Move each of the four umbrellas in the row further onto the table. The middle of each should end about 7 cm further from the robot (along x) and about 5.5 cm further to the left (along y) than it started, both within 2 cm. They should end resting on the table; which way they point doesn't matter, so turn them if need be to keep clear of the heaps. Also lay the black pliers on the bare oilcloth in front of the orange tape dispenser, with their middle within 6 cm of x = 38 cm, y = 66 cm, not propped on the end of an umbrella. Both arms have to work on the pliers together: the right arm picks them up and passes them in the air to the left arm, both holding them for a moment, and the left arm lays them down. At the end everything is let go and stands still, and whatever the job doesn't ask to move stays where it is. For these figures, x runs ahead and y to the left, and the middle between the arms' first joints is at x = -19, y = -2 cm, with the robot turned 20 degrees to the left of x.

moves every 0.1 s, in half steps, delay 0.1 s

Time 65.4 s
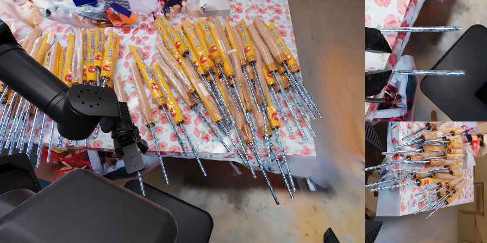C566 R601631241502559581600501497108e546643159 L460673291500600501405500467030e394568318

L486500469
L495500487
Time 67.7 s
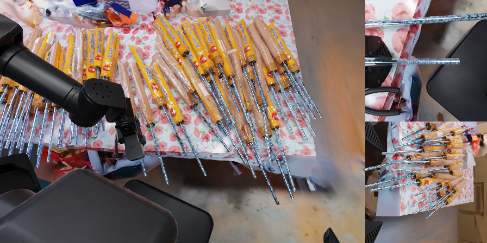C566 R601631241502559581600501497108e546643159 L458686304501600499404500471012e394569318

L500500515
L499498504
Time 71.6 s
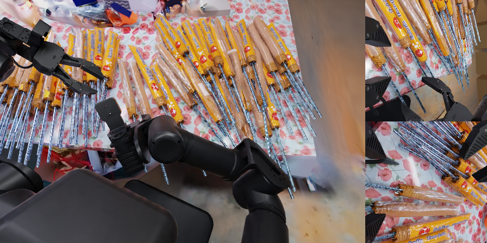C566 R452659314473576559590498544087e546627259 L433636341572567485479500402053e351608277

R431598441510512506491
R455586454505506505495
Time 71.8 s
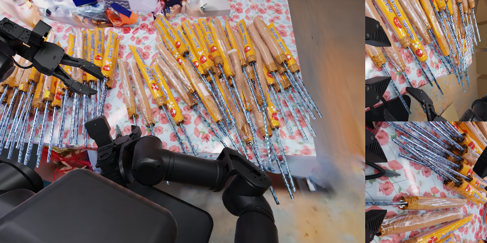C566 R445667310475572565593498538079e540634256 L432636341572567485479500402053e351608277

R469570460501500504500
R490536484
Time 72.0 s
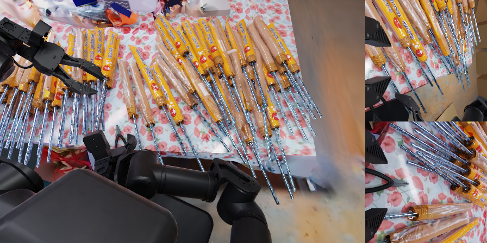C566 R440675305475570566593499536076e538639251 L433636341572567485479500402053e351608277

R498518490
hold
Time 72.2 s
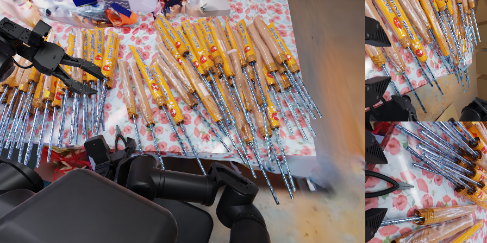C566 R439678304475571566593499536075e537640250 L433636341572567485479500402053e351608277

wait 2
R497520497
R497538497
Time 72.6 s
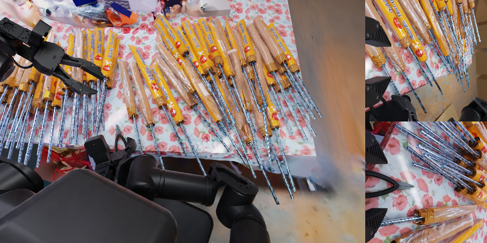C566 R439679304475570566593499536075e537641249 L433636341572567485479500402053e351608277

R500542494
R503536495e500518475
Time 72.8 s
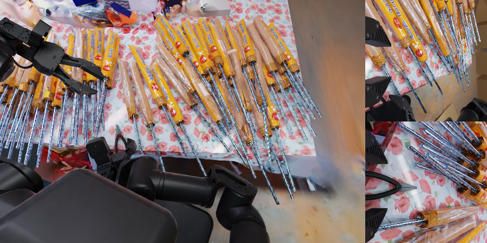C566 R439683304474570566593500536075e537642248 L433636341572567485479500402053e351608277

R501520498e499516480
R501510498
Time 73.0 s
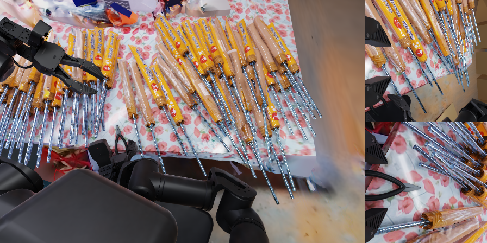C566 R439686303475570566593499537075e537643246 L433636341572567485479500402053e351608277

R500502502500500502460
R500502502500500502460
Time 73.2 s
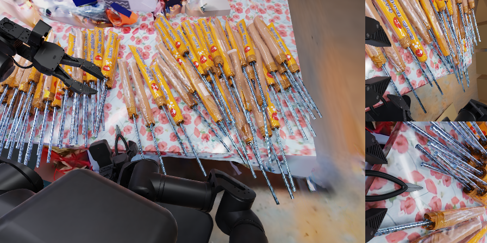C566 R439686303474570566593500537071e537644245 L433636341572567485479500402053e351608277

R502500501500500500460
R502502500500500500460
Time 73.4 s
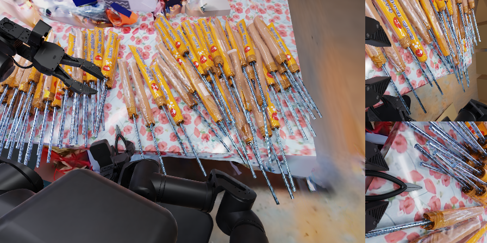C566 R439686304474570567593500536054e537644245 L433636341572567485479500402053e351608277

R502502500500500500460
R502502500500500498460
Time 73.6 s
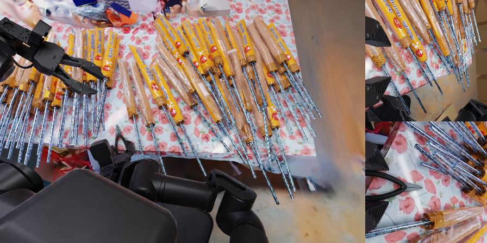C566 R439686304474570567593500537054e537644245 L433636341572567485479500402053e351608277

R505480503 L508502498
R508458508 L516504496
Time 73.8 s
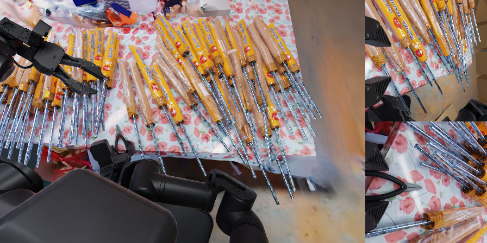C566 R439686303474571566593500537054e537644246 L433636341572567485479501402053e351608277

R519420526502494501490 L524506490
R530396536503488503490 L528506489
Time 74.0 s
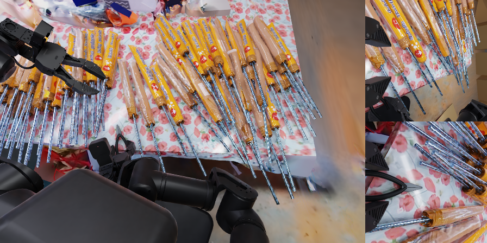C566 R440682303474572564593500538054e538642247 L435636341573567485480501402053e351607277

R551400553505474503490e570444534 L534506487
R562414558506460500490e597426531 L538508488
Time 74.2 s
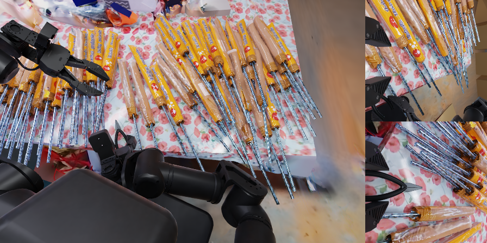C566 R443673306468572562589501545054e544637251 L438637340573567485480501402053e351607277

R576434563506456499490 L542510485
R573446560506454500490 L544510485
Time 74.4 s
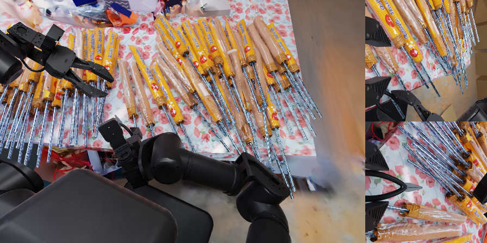C566 R449667310457571555580502560054e553630253 L442637339573567485480501402053e351606278

R576454557506454499490 L544508485
R574456556506456499490 L542508485
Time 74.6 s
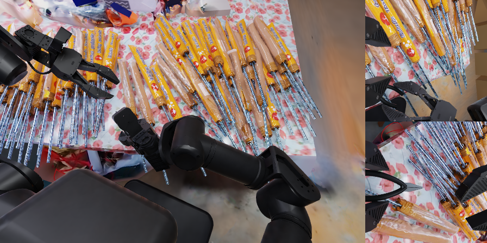C566 R455663314446571546567502574054e563621254 L446638338573567485480501402053e351605280

R550468543506478499490 L524506490
R547472540505478497490e526462497 L520506491
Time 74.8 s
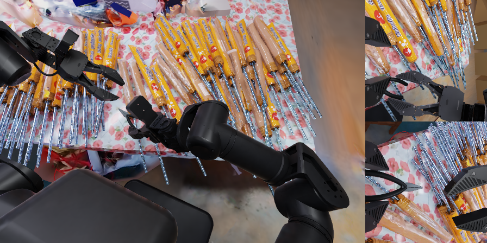C566 R461659319441570539556501583054e570613254 L450639337573567485479501402053e351603281

R523480519502476500490 L515504494
R545472540504476499490 L518506491
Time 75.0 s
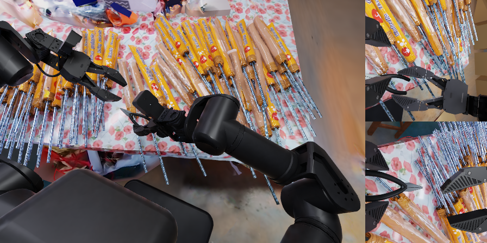C566 R465658321438571533548501588054e572610254 L452639336573567485479501402053e352602282

R526478520500478500490 L513504495
R547476538503478497490 L515504492
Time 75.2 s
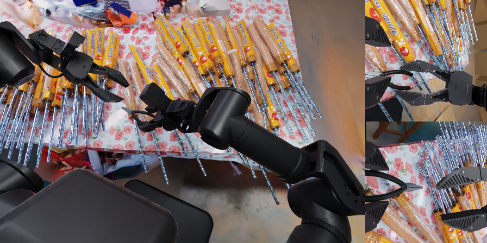C566 R468656323434570527539502592054e574607254 L454640336573567485480501402053e352601283

R545472530502460501490 L521504493
R554474542506470499490 L520504491
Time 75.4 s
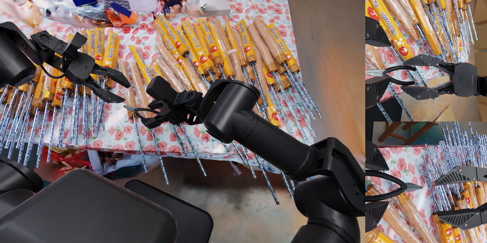C566 R471653324431570518527502596054e575603254 L455640335573567485480501402053e352600283

R541482533503478497490 L516504492
R517488516502488500490 L509502496
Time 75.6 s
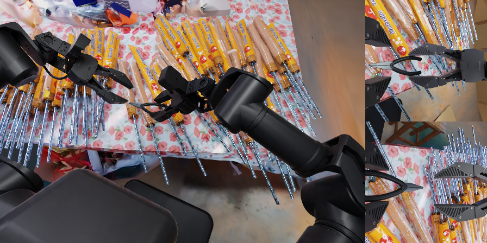C566 R477651328430570512517501598054e576599254 L457640335572567485480500402053e352599284

R505494511e495504503 L503502497
R497496503
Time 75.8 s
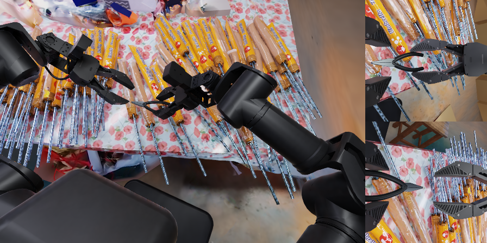C566 R478651330430570510515500599054e576598255 L458641334572567485479500402053e352598285

R494494500
R496494501
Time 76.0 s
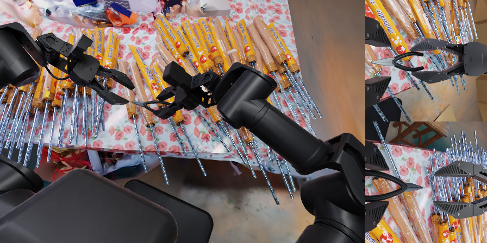C566 R478651330430570510515500599054e576599255 L458641334572567485479500402053e352598285

R496494501
R498496500
R498496500
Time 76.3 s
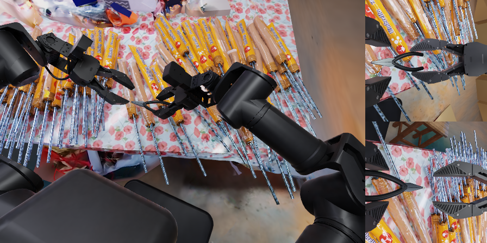C566 R478651330430570510515500599054e576599255 L458641334572567485479500402053e352598285

hold
hold
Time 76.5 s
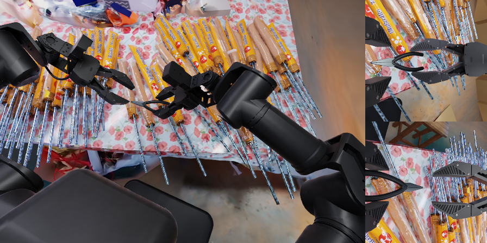C566 R478651330429570510515500599054e576599255 L458641334572567485479500402053e352598285

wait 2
L512512497501500498492
L523526494501500498492
L526538489498500500487
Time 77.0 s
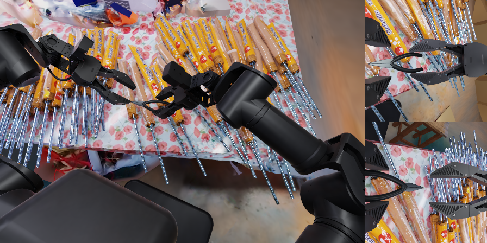C566 R478650330429570510515500599054e576599255 L460642334573567486480502402049e353597285

L524540490498500500491
L518538491498500500490
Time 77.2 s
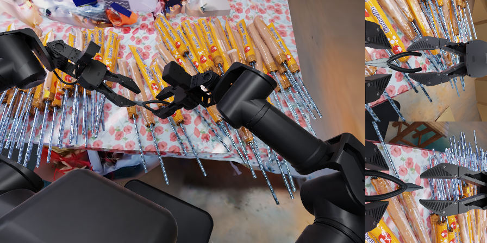C566 R478650330429570510515500599054e576599255 L463645333574566486479502402042e353595287

L516534492499500502494
L507520496499500502462
